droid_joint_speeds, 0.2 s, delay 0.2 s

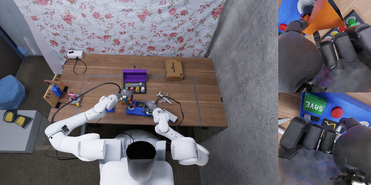R joints -60 -40 -42 -143 -59 -57 45, 390 -42 82, -8 30 -95, -95 27 17, 0, tips -48 -160 222, -51 -164 224, -21 -142 134, -1 -145 130, 17 -145 120. L joints 32 64 52 -137 27 29 -28, 428 59 120, -10 -3 -99, 97 -22 -9, 17, tips -73 154 214, -74 183 215, -35 150 115, -16 152 116, 7 158 113. Camera -142 16 1306, 49 -2 -87, 0 -100 2

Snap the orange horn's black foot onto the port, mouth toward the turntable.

[0.00, 0.00, 0.00, 0.00, 0.00, 0.00, 0.00, 1.00, 0.000, 0.000, 0.000, 0.000, 0.000, 0.000, 0.000, 0.000, 0.000, 0.000, 0.000, 0.000, 0.000, 0.000, 0.000, 0.00, -0.01, 0.00, 0.01, 0.01, -0.01, 0.00, 1.00, 0.000, 0.000, 0.000, 0.000, 0.000, 0.000, 0.000, 0.000, 0.000, 0.000, 0.000, 0.000, 0.000, 0.000, 0.000]
